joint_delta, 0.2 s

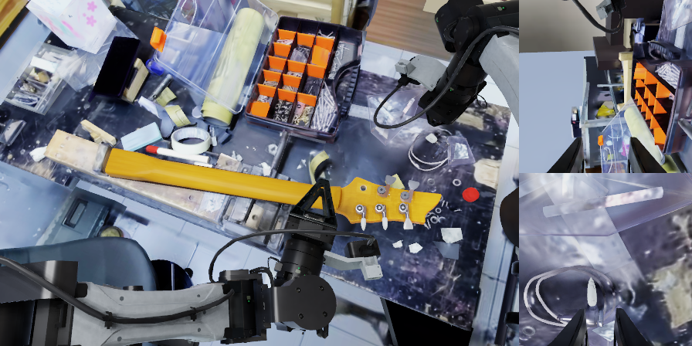R joints 18 148 142 -85 1 -38, 467 -162 69, 0 -2 -100, 83 -55 1, 19. L joints -74 87 32 40 -66 76, 240 33 190, 99 -12 -11, -11 1 -99, 29. Camera 70 40 721, 32 16 -93, 20 -97 -10

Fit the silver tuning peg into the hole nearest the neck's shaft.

R509522491479535502499 L500495498502500494501
